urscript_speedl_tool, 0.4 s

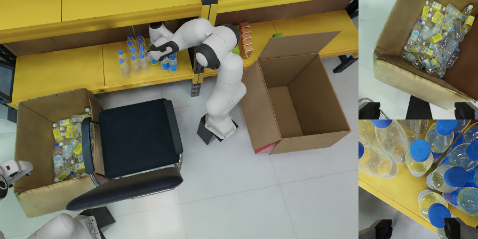R -129 1155 884, -1 100 6, 73 -4 69, 56. L -781 1045 69, 0 100 -2, 78 1 62, 78. Camera 1734, 0 94 34, 100 0 0

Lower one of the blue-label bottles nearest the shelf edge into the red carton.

speedl(in_tool([-0.053, 0.079, 0.001, 0.00, -0.03, 0.04]), a=5) # right
rq_move(66) # right
speedl(in_tool([0.000, 0.000, 0.000, 0.00, 0.00, 0.00]), a=5) # left
rq_move(0) # left
